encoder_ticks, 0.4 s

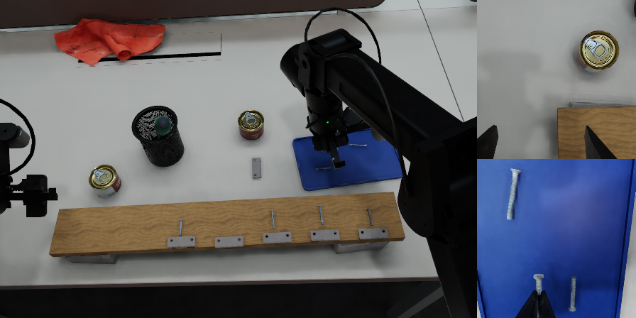R joints 25 139 127 -80 11 109, 426 -126 38, 2 -18 -98, -99 -13 1, 3. L joints 22 62 52 -48 11 18, 274 375 141, 50 1 -86, 0 -100 -1, 57. Camera -3 -10 691, 53 7 -85, 3 -100 -7
2328,3634,3491,1135,2168,3292,3,2297,2751,2644,1507,2169,2249,57

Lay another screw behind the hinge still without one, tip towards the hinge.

2353,3595,3501,1102,2177,3187,0,2297,2751,2644,1507,2169,2249,58
